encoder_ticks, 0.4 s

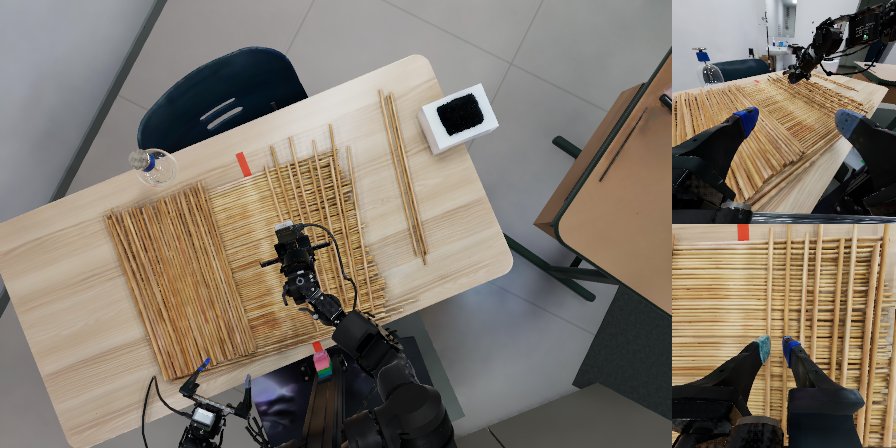R joints 23 -4 -30 50 20 -30 -27, 384 -54 49, 63 -5 -77, -9 -100 0, 13. L joints 27 -28 -4 55 25 -36 -83, 151 188 135, 72 -70 3, -70 -72 3, 91. Camera 314 -139 1356, 4 -2 -100, -39 -92 0
2304,2007,1704,2618,2270,1705,1736,13,2350,1733,2008,2669,2333,1639,1100,91

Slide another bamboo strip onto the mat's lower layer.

2324,2006,1718,2565,2284,1729,1771,12,2350,1733,2008,2669,2333,1639,1100,91
